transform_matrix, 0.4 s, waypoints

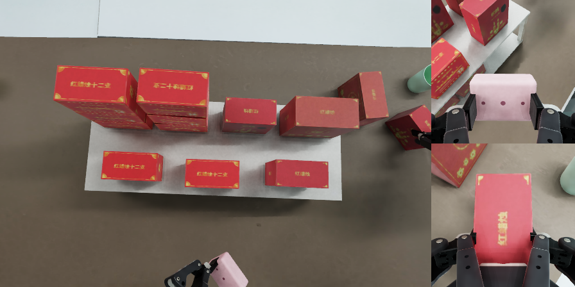R 636 -621 89, 40 30 -87, 57 -82 -2, 53. L 310 -19 376, 37 -49 -79, -80 -60 0, 54. Camera 473 13 876, 14 -3 -99, 1 -100 3
right matrix: 0.718 0.568 0.403 0.636 0.485 -0.823 0.295 -0.621 0.499 -0.017 -0.866 0.089; gripper: 0.053
left matrix: 0.477 -0.797 0.372 0.310 -0.629 -0.605 -0.489 -0.019 0.614 -0.001 -0.789 0.376; gripper: 0.054

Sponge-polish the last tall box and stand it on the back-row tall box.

right matrix: 0.747 0.560 0.358 0.579 0.449 -0.823 0.350 -0.585 0.490 -0.101 -0.866 0.166; gripper: 0.013
left matrix: 0.477 -0.797 0.370 0.310 -0.630 -0.604 -0.489 -0.019 0.613 0.000 -0.790 0.376; gripper: 0.014
